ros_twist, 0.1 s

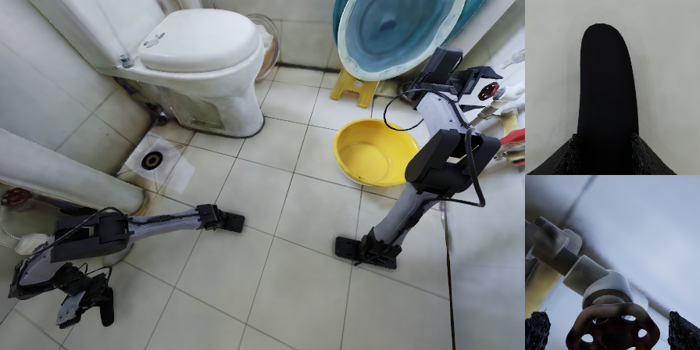R 485 -505 315, 3 -100 -6, 61 -3 79, 74. L -361 596 56, -47 -31 -82, -61 79 5, 31. Camera -82 5 734, 40 19 -90, 22 -97 -10

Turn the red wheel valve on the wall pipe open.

right_twist: {linear: {x: 0.000, y: 0.000, z: 0.000}, angular: {x: 0.00, y: 0.00, z: 0.00}}
right_gripper: {position: 0.075}
left_twist: {linear: {x: 0.000, y: 0.000, z: 0.000}, angular: {x: 0.00, y: 0.00, z: 0.00}}
left_gripper: {position: 0.012}
